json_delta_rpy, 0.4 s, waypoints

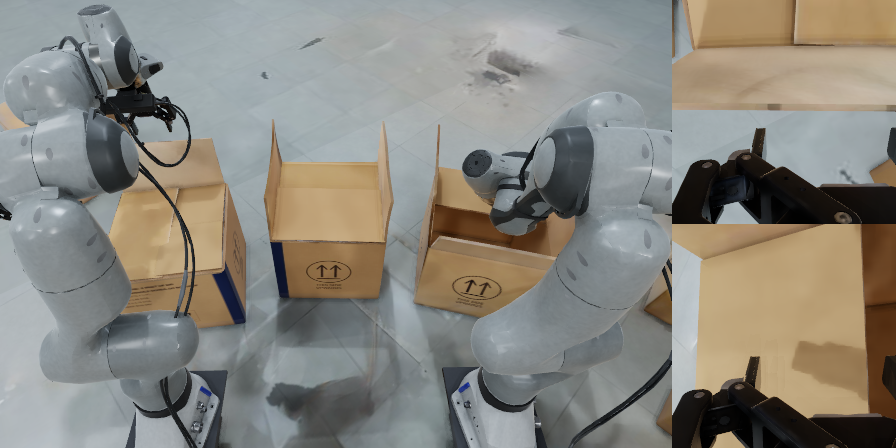R 496 -509 335, 31 -54 -78, -84 22 -49, 88. L 637 496 512, 9 1 -100, -11 99 0, 88. Camera -296 0 1214, 64 -1 -77, -2 -100 0

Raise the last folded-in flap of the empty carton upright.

{"right": {"position": {"x": 24.1, "y": -6.7, "z": -6.9}, "rotation": {"roll": 0.2, "pitch": -0.5, "yaw": 0.0}}, "left": {"position": {"x": 38.9, "y": 4.8, "z": -30.7}, "rotation": {"roll": 0.1, "pitch": 0.1, "yaw": 0.1}}}
